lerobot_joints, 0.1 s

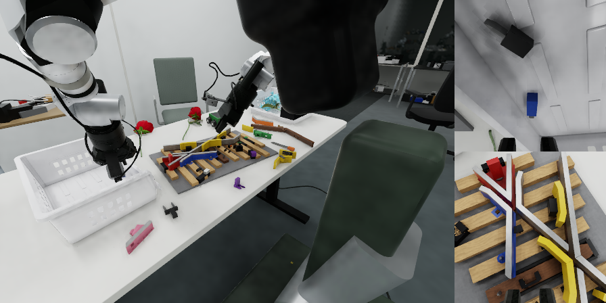R joints -60 -48 87 -111 -11 40 -38, 278 -12 125, 33 51 -80, 84 -54 0, 17. L joints -47 66 -68 -77 65 20 -108, 394 339 78, 39 -17 -90, 29 96 -6, 21. Camera -295 509 447, 62 -62 -48, -70 -71 0
{"right_j1.pos": -60.1, "right_j2.pos": -48.0, "right_j3.pos": 86.9, "right_j4.pos": -111.0, "right_j5.pos": -11.1, "right_j6.pos": 40.4, "right_j7.pos": -37.6, "right_grip.pos": 18, "left_j1.pos": -47.1, "left_j2.pos": 66.2, "left_j3.pos": -67.6, "left_j4.pos": -76.8, "left_j5.pos": 65.4, "left_j6.pos": 20.0, "left_j7.pos": -108.5, "left_grip.pos": 23}

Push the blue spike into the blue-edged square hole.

{"right_j1.pos": -60.2, "right_j2.pos": -48.1, "right_j3.pos": 86.9, "right_j4.pos": -111.0, "right_j5.pos": -11.2, "right_j6.pos": 40.4, "right_j7.pos": -37.7, "right_grip.pos": 18, "left_j1.pos": -46.3, "left_j2.pos": 65.1, "left_j3.pos": -66.7, "left_j4.pos": -76.4, "left_j5.pos": 61.0, "left_j6.pos": 20.5, "left_j7.pos": -111.3, "left_grip.pos": 22}
